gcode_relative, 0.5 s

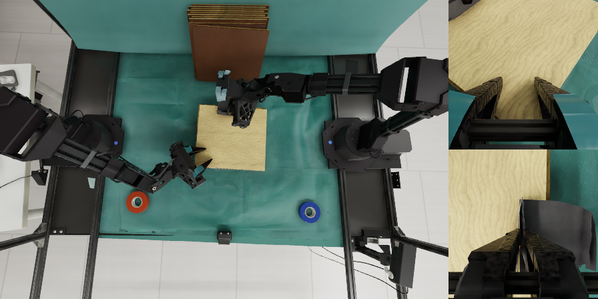R 93 -17 91, -5 47 -88, 99 -6 -9, 3. L -56 60 82, 47 -74 -48, -84 -54 0, 37. Camera -162 16 794, 17 -2 -98, 0 -100 2

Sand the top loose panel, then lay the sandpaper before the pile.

T1 G91 G1 X3.0 Y63.6 Z0.0 A0.0 B0.0 C0.0 S0.0
T2 G91 G1 X0.0 Y0.0 Z0.0 A0.0 B0.0 C0.0 S37.8
